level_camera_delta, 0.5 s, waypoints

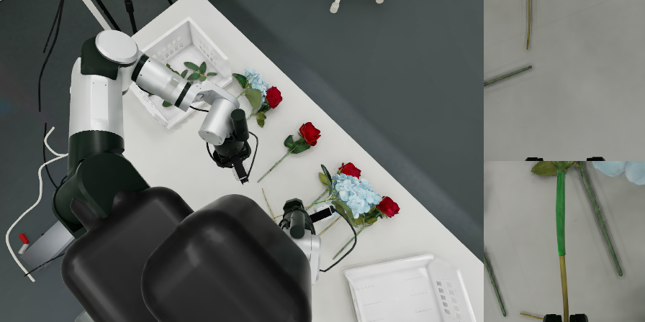R 184 905 0, 22 91 36, 37 26 -89, 3. L -24 858 161, 13 95 -29, -92 1 -39, 24. Camera 1056, 0 98 18, 100 0 0

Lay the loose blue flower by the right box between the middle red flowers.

R511507600501466501497 L500500500500500500501
